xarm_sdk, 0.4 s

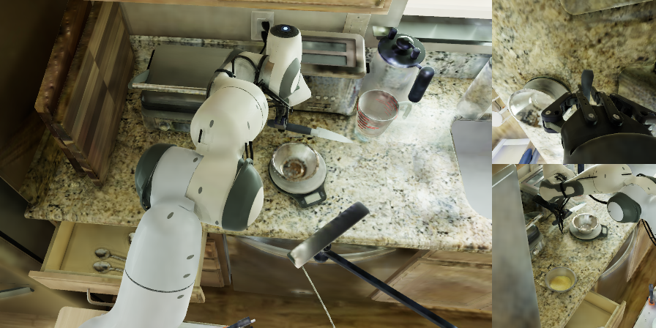R 700 -236 64, -6 -5 -100, 98 -18 -5, 27. Camera -30 -193 1040, 51 5 -86, 8 -100 -1
arm.set_servo_cartesian([700.1, -235.5, 64.3, -177.2, 3.4, 79.8])
arm.set_gripper_position(265)

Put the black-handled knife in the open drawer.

arm.set_servo_cartesian([699.0, -235.2, 105.4, -177.0, 3.2, 79.9])
arm.set_gripper_position(0)
